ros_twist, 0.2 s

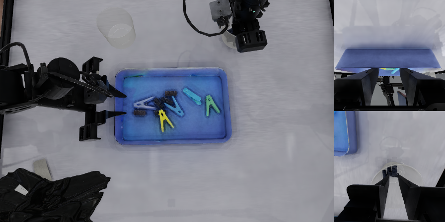R 218 -158 44, 1 1 -100, 99 12 1, 20. L 34 128 39, -1 -77 -63, 100 -1 0, 36. Camera -128 27 707, 21 -1 -98, -3 -100 0

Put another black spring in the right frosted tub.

right_twist: {linear: {x: 0.000, y: 0.000, z: 0.000}, angular: {x: 0.00, y: 0.00, z: 0.00}}
right_gripper: {position: 0.027}
left_twist: {linear: {x: 0.002, y: 0.000, z: -0.001}, angular: {x: 0.00, y: -0.01, z: 0.01}}
left_gripper: {position: 0.037}
